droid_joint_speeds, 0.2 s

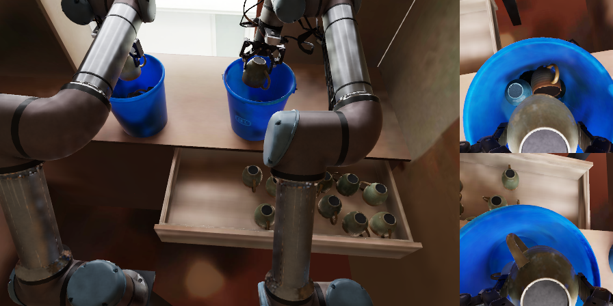R joints 94 -49 36 -69 -79 1, 710 -64 307, -14 17 -97, -5 98 18, 85. L joints 88 -60 55 -84 -90 8, 706 402 307, 0 0 -100, 17 99 0, 85. Camera -92 -13 946, 57 2 -82, 7 -100 2

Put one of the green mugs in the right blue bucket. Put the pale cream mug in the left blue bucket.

[0.03, -0.12, 0.77, -0.66, 0.00, 0.03, 0.50, -0.08, -0.04, 0.58, -0.54, 0.00, -0.08, 0.49]
